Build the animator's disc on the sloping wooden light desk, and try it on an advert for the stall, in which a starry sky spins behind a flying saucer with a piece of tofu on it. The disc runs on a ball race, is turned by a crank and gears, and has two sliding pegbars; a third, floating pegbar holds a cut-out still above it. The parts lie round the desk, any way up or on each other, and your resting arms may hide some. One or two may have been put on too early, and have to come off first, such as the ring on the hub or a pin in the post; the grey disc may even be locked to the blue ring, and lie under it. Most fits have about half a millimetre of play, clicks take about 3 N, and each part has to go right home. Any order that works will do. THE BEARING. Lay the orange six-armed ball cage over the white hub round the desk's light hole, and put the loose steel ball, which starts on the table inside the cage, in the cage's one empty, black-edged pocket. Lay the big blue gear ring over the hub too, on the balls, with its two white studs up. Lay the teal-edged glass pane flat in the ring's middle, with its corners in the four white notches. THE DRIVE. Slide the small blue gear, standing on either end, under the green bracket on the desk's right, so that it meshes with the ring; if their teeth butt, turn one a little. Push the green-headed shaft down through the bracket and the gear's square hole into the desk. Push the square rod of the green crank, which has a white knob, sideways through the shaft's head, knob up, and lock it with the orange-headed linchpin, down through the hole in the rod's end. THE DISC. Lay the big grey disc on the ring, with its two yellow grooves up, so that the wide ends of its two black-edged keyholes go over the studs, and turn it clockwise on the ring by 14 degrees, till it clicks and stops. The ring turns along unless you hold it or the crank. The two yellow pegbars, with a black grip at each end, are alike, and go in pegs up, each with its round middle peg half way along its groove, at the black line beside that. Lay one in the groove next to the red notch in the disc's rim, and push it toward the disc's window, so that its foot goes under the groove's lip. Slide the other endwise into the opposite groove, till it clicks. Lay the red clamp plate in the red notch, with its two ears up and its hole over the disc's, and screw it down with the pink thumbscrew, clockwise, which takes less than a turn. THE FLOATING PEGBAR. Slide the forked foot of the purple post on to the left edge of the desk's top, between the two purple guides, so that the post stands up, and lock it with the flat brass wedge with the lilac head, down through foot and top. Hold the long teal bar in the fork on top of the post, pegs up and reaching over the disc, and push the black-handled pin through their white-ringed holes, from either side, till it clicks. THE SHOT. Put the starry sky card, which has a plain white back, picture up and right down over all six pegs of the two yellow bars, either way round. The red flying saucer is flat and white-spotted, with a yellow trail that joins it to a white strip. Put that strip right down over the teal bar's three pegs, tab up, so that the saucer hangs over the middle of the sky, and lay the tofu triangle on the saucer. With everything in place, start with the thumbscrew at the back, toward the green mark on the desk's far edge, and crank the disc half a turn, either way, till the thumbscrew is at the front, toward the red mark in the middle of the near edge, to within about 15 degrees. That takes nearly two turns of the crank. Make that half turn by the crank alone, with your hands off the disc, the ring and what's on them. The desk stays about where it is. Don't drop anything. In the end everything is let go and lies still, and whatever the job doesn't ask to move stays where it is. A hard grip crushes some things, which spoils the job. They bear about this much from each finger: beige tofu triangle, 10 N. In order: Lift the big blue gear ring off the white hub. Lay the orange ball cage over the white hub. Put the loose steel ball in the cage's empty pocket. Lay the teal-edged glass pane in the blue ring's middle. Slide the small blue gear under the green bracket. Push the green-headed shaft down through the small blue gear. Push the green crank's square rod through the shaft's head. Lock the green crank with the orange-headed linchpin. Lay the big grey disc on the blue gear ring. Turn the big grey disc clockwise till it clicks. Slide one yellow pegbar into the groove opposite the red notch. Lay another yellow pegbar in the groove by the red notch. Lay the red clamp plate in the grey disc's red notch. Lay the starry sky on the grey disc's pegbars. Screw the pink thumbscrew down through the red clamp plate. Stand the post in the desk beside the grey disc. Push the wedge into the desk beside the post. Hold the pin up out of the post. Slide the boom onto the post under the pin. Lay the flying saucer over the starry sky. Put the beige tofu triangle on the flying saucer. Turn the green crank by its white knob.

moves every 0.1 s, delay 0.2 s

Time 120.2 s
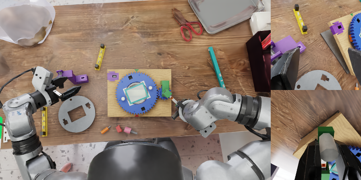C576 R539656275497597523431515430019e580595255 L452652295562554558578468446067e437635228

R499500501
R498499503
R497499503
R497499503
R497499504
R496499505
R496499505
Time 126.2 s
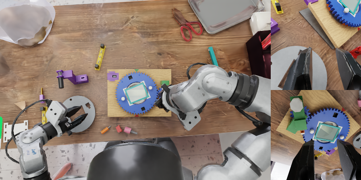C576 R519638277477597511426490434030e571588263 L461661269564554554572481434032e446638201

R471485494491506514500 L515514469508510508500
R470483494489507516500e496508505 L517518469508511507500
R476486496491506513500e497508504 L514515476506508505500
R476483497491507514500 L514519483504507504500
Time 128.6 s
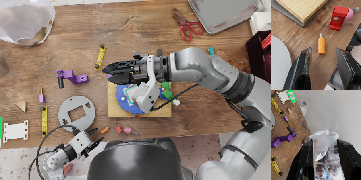C576 R486600287402522501480408535030e572599264 L472677254566556550560501420032e458636188

R511484521485512515500
R513486521485512515500
R515487522485513515500
R517488521485513514500e506511492
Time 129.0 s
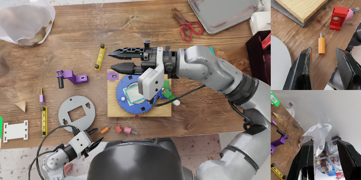C576 R490597294401507513501415553030e574602262 L472677254566556550560501420032e458636188

R518490521485512514500e506511492
R519491519485512514500
R521493518486512514500
R524497518485512514500
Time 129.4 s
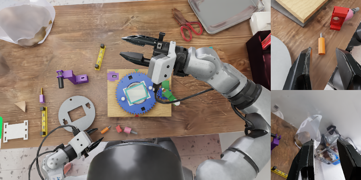C576 R497596302404497529522428566030e577605258 L472677254566556550560501420032e458636188

R524498517485512514500
R526500516486512514500
R527503515486512514500
R528505512486512514500
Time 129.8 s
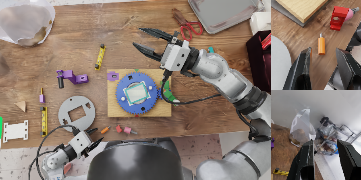C576 R506599309411491546543447573030e580606254 L472677254566556550560501420032e458636188

R529505510486512514500
R530507509486512514500e507507483
R530509508487512514500e507508483
R531510506487512514500
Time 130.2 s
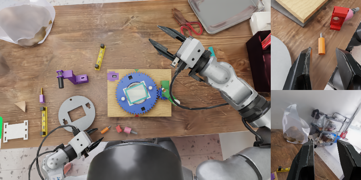C576 R517605313422490561561469573030e583608248 L472677254566556550560501420032e458636188

R532512504487512513500
R533513501488512513500
R532514499488512513500
R521507499493508510500
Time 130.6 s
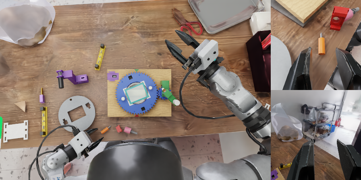C576 R529614314434493575575492565030e586610242 L472677254566556550560501420032e458636188

R520507497493508509500
R524513495492509510500
R521512495492508508500
R521510495493508509500
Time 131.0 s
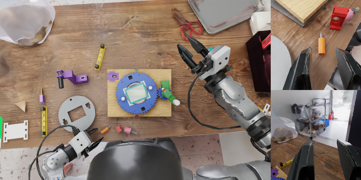C576 R538621313444497583583508556030e588609236 L472677254566556550560501420032e458636188

R524514492492509509500e502501484
R522514493493508508500e502503485
R521512491494508508500
R522515489493509509500
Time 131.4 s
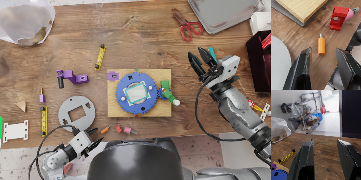C576 R547628310455503589587521544030e589609230 L472677254566556550560501420032e458636188

R522517488492509509500
R521515487493508509500
R522518484492509509500
R522519484492509508500
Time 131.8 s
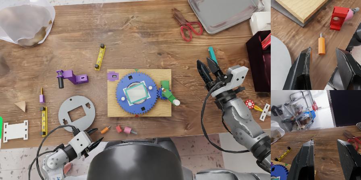C576 R555635306464509593589533531030e589609225 L472677254566556550560501420032e458636188

R522518483493509508500
R522520482493509508500
R522521482493509508500
R514512489496505505500
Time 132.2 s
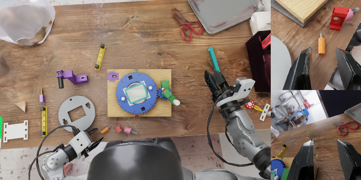C576 R563643299474517595589543517030e589608220 L472677254566556550560501420032e458636188

R511511490497504504500
R511512490497504504500e497506487
R512513488496505504500e497506486
R509512490496503502500
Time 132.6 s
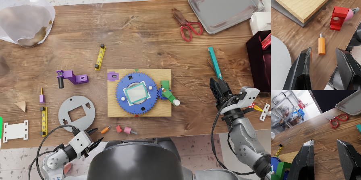C576 R568648295479519596587549509030e589609217 L472677254566556550560501420032e458636188

R505506494497501501500
R505507495
R505508495498501502500
R505508495
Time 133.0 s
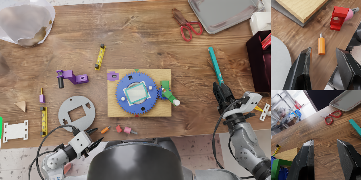C576 R570650293481522596586550506030e588610214 L472677254566556550560501420032e458636188

R504508495498501502500
R503508495497501501500e497506492
R503508495497501502500e496506491
R503506496
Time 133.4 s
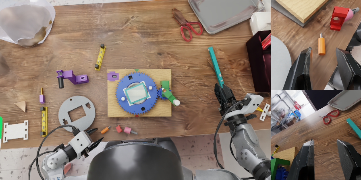C576 R572652292482522596585552504030e587611213 L472677254566556550560501420032e458636188

R502505497
R500504496
R499502497
R498502497
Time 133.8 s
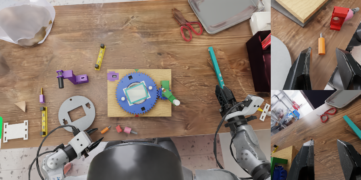C576 R574654291483523596585553502030e587612212 L472677254566556550560501420032e458636188

R499502497
R499502497
R499502498
hold
hold
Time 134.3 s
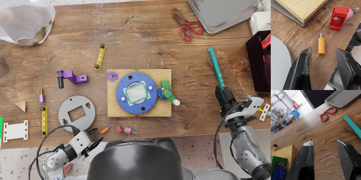C576 R573654291483523596585553503030e587612212 L472677254566556550560501420032e458637188

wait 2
L502505502
L504509503
L505511504500499500500
L504511502
L503508501
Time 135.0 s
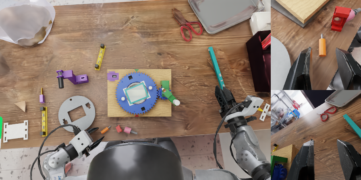C576 R573654291482524596585553503030e587613211 L473679255566555551561500421032e459637189

L502507501
L502506502
L503506502
L503507501
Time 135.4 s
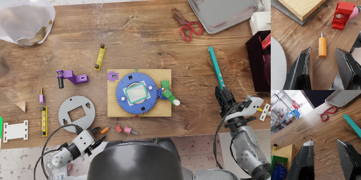C576 R573654291482524596585553503030e587613211 L473681255566555552562500421032e459638190

L503507502
L502505501
L501503500
hold
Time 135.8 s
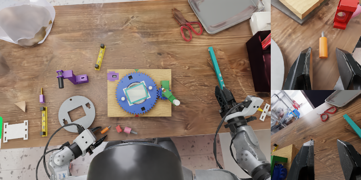C576 R573654291482524596585553503030e587613211 L474683256565555552562500421032e460639191

hold
hold
L501501500500501501468
L501501500500501501468
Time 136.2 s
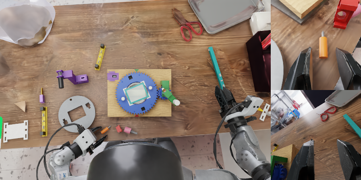C576 R573654291482524596585553503030e587613211 L474683256565555551562500421032e460639191

L501500501500500501483
L500500501500500500490
L500500501500500500490
L500500500500500500490
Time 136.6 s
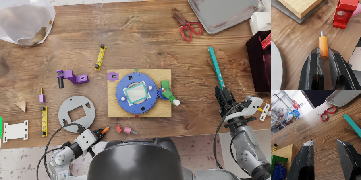C576 R573654291482524596585553503030e587613211 L474683256565556551561501421011e460639191

hold
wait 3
L501488500502502500490
L503476501504503501490
L507470504510507501490
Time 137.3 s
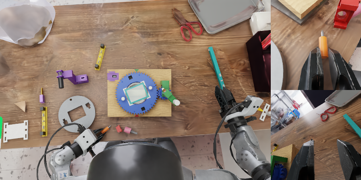C576 R573654291482524596585553503030e587613211 L474683256565556551561501421011e459639191

L510470506516510502490
L512474506519512502490
L513476506520513502490
L513478506521513502490
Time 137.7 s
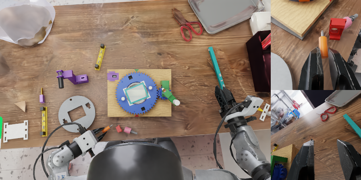C576 R573654291482524596585553503030e587613211 L477674257569551551552515416011e458638190

L513479506521513502490
L513482506520512503490
L513483505520512503490
L512485504520512504490
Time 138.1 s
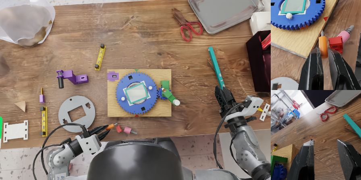C576 R573654291482524596585553503030e587613211 L482666259575541551537538415011e457638191

L512486504520512504490
L512486505520512504490
L511487505520512504490
L511487504520511503490
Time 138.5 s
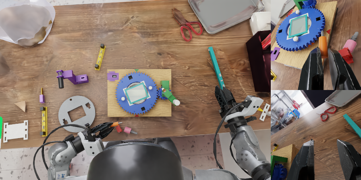C576 R573654291482524596585553503030e587613211 L486661261581533549522559422011e456640195

L511488504520511503490e502509515
L511488504520511504490e502510516
L511488504520511504490
L510489503520511504490
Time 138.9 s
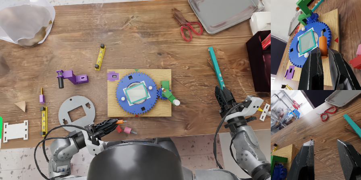C576 R573654291482524596585553503030e587613211 L490657263586526544509577437011e455643200

L510489504520511504490
L511489504520511504490
L511489504520511504490
L511490504520512504490
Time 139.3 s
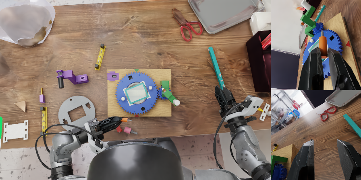C576 R573654291482524596585553503030e587613211 L494653265590521538496590457011e455646207

L511490504520512503490
L511490504520512503490
L511490504519511504490
L511490504519511504490
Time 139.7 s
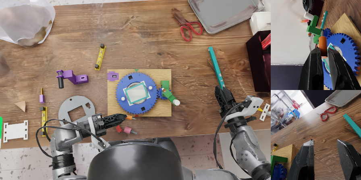C576 R573654291482524596585553503030e587613211 L498649266594519529486597482011e455648215

L511490505519511504490
L511490505520512504490
L511490505519512504490
L511490504519512505490
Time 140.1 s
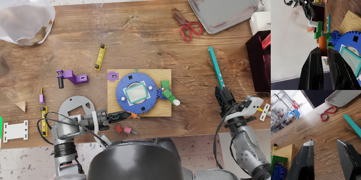C576 R573654291482524596585553503030e587613211 L501646268596519521479597508011e454648223

L511492505519512506490
L512491505520512506490
L511492506519511506490
L511491506519511506490
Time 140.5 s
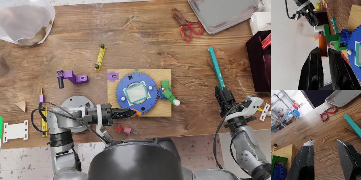C576 R573654291482524596585553503030e587613211 L505643269597522511475591534011e452645232

L510490506519511507490
L510490506520511507490
L511491506519511507490
L511492507519511508490
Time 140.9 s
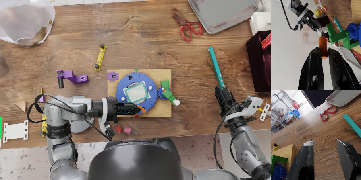C576 R573654291482524596585553503030e587613211 L509640271596529503474578557011e450642240

L510492508519511509490
L510492508519510509490
L510492508519510509490
L510491508519510509490e494474522
